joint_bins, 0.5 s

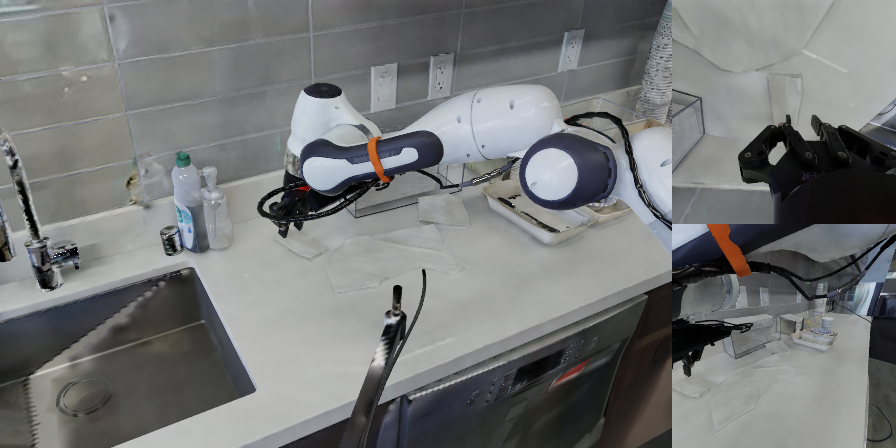R joints 25 58 21 -58 -20 128 11, 677 511 57, 19 17 -97, -55 84 4, 41. Camera -394 671 777, 81 -20 -55, -24 -97 0

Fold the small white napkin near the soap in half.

125 114 130 117 130 125 128 255
